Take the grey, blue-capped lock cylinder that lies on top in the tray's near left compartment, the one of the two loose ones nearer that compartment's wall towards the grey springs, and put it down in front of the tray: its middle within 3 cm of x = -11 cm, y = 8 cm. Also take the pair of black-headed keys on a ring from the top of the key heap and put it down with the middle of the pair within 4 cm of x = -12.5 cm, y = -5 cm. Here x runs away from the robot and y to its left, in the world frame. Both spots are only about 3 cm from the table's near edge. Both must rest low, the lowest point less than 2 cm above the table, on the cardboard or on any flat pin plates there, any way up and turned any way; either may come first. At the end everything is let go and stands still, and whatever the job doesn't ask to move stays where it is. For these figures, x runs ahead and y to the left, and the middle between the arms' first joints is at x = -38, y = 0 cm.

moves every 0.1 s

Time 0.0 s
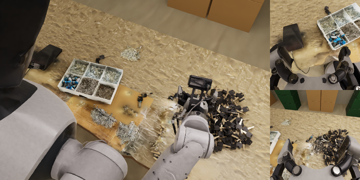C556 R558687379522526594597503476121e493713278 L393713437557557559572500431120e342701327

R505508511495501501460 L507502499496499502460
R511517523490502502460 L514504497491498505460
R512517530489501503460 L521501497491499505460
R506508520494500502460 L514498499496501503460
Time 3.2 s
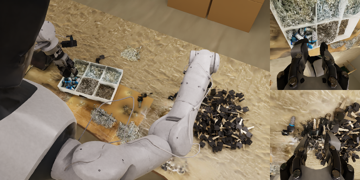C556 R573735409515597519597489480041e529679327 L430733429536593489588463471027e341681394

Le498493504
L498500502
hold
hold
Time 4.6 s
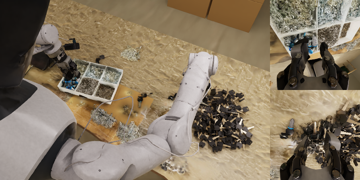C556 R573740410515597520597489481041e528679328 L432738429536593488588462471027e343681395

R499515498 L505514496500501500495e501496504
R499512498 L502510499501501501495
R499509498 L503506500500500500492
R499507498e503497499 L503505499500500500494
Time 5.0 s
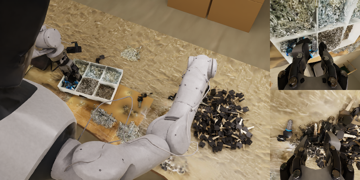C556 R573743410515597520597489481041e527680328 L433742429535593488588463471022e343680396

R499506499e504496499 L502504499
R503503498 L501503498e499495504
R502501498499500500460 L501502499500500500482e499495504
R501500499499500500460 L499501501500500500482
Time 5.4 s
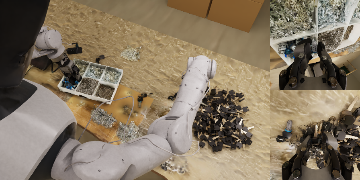C556 R573745410515597520598489481028e528679328 L434743428536593488588463471013e343679397

R500501499500500501472 L500500500500500500488
R499501499500500501477 L500500500500500500488
R500501498500500500477 L500500500500500500488
R500501498500500500477
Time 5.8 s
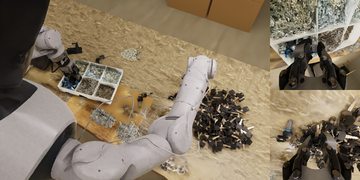C556 R573744410515597520598489481023e528679328 L434743429536593488588462471013e343679397

R500492499 L500491500
R500483499 L500482500
R497468500500496500490 L502468497501505500490
R494458500501492500490 L503459492500509499490
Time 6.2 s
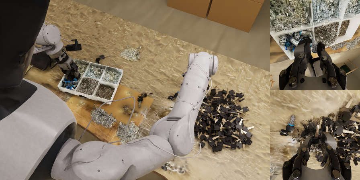C556 R571739409513597518598490483023e529678327 L433737428535593487588463469013e342677398

R497471502502495499490 L503473496501506499490
R500489502 L502491500e498491505
R500499500 L500499499e499494503
Re504497498
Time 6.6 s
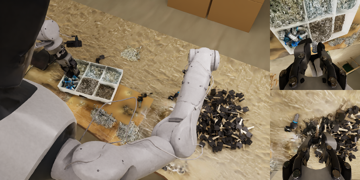C556 R570732409513597520599490487023e531678325 L434730427535593486586463465013e342673400

Re504497498
R502497500
R500497501
R499499501
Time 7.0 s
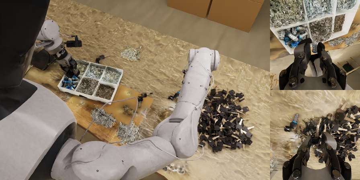C556 R571732409513597520599489488023e532677325 L434730427535593486586463465013e342673400

hold
hold
hold
hold
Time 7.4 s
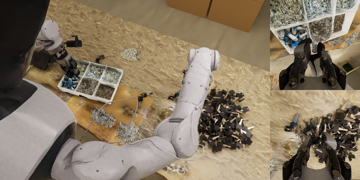C556 R571732409513597520599489488023e532677325 L434730427535593486586463465013e342673401

R490500496500498500490 L503498485501507503490
R479499493500496500490 L505496471503514506490
R483501494499496500490 L506496478502510504490
R484501494499497501490e508499487 L505497478503510504490e506486510
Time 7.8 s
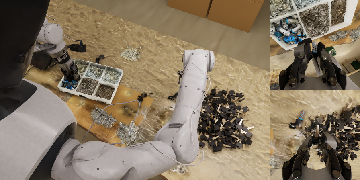C556 R564731407512597521599490491023e533679321 L435729418527595484582469453013e344671403

R480500491499496501490e513495483 L504498471504514506490e509483513
R477498490499495499490 L506499464505518506490
R476499491499495499490 L507501465506517506490
R485501494499496500490 L505501477503510504490
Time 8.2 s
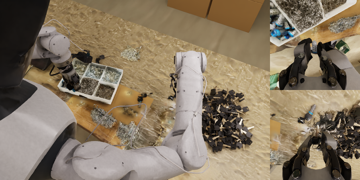C556 R557730405510597521599490496023e537678315 L437729407516598486574479436013e349667407

R485502493499496500490 L505503477503511503490e513487510
R480501491499496500490e509493488 L505507473505514504490e519485512
R474501490499495500490e510492487 L505513467506518506490
R476499490499495499490 L506517469507517505490
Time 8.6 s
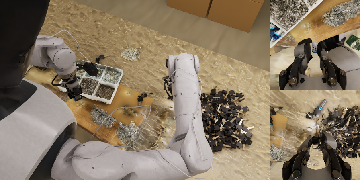C556 R548730401509598520600490502023e540676311 L439733395507599491559488420013e357664411

R475498491500495500490 L504524474507517504490
R473500490499495501490 L503529478506517504490e528496506
R474502490499495500490e507490493 L501528486505514504490e525493505
R474501491499495500490e508488494 L500524495506512503490
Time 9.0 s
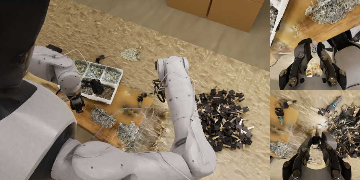C556 R537730397507598520599491508023e542674308 L441743387501600498541498409013e367664412

R476498491499494499490 L500519499504506501490
R475498491499494500490 L500516498
R473500490499495500490 L500513499e506500500
R472501489499495500490e505490497 L500511499e506497501
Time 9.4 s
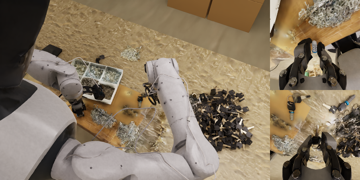C556 R527730394505598520598492515023e543673306 L441749386501600500538500407013e369664412

R472502489499494501490e506487498 L500507501
R476499490500494500490 L500505501
R474499491500495500490 L500503501500500501521
R471500490499495500490 L500502500500500501521
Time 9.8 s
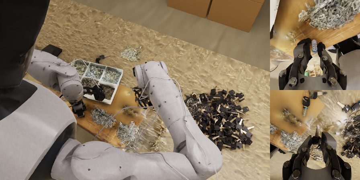C556 R517729390504598520597492522023e544670306 L441751386500600500538500407022e370664412

R470502489499494500490e503489505 L500499500500500500516
R469502489499494500490e504486506 L500497500
R475499490499494499490 L498483503
R476499492499495500490 L496469505e495476508
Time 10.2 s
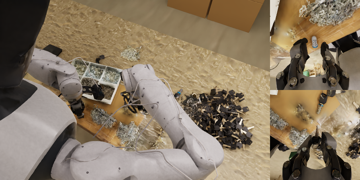C556 R506730386502598518595492529023e545667308 L439747386499600500538500407031e369662413

R479500493499496500490 L498468507e495474508
R480501494500496500490e502488507 L492473513
R480501493500496500490e502485508 L484475517
R482499493500496499490 L482474520
